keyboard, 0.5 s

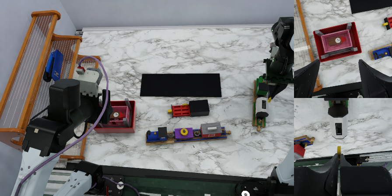R 336 723 404, -1 100 -9, 97 -2 -23, 5. L -227 644 349, 21 64 74, 96 -1 -26, 70. Camera 865, -10 86 50, 99 12 0

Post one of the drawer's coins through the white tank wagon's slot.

R> f19 x5
